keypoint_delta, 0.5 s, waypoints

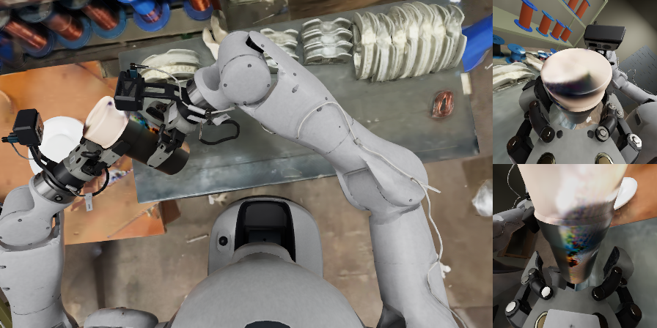R -234 496 53, -81 38 -45, -19 54 82, 120. L -274 456 71, 75 1 66, 52 -63 -57, 96. Camera 836, -8 100 1, 100 8 0

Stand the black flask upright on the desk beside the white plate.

R525487513499498497500502506 L492500503479530525518477478
